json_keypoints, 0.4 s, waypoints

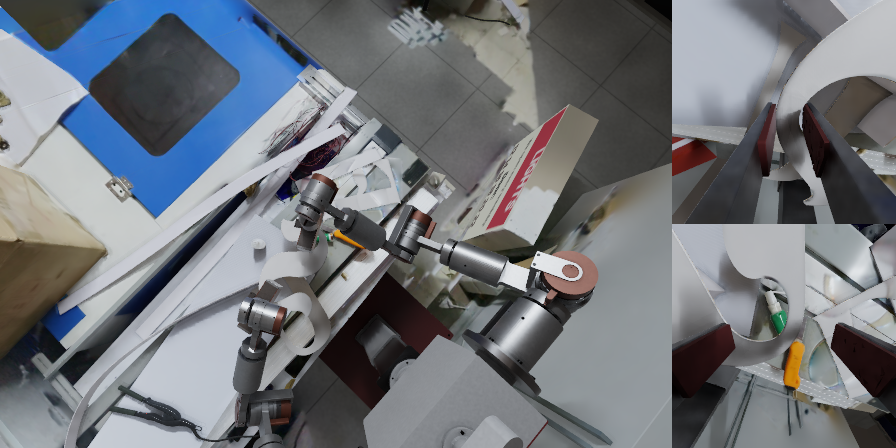R 527 -125 133, 0 1 -100, 48 -88 -1, 79. L 474 145 94, 0 1 -100, 22 -98 -1, 21. Camera 365 -59 1271, 11 -11 -99, -72 -69 0
{"right": {"points": [526.3, -125.6, 253.2, 503.3, -81.0, 133.5, 550.5, -168.1, 132.9]}, "left": {"points": [473.6, 143.9, 214.2, 478.2, 125.0, 94.1, 469.4, 164.7, 94.4]}}

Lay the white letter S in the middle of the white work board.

{"right": {"points": [437.7, -189.2, 251.3, 421.9, -141.8, 131.7, 454.0, -234.4, 130.9]}, "left": {"points": [433.4, 295.7, 213.2, 436.0, 286.6, 93.1, 430.3, 305.7, 93.2]}}
